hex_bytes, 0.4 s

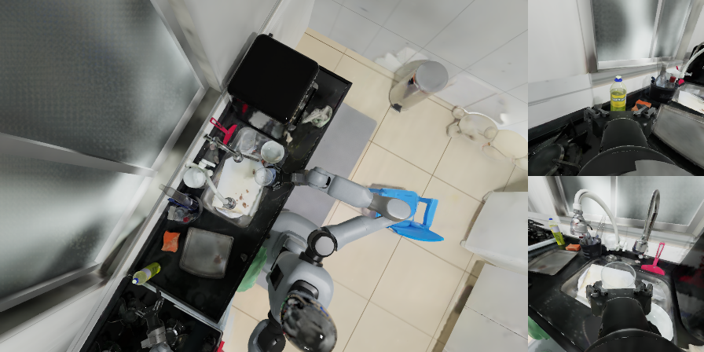R 0 1289 96, -84 54 7, 6 -4 100, 90. L -584 1285 -474, -40 35 85, 90 0 43, 101. Camera 1572, 0 100 8, 100 0 0

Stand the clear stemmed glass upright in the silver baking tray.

8AA59A8869E684871A83F80080080080080080000E
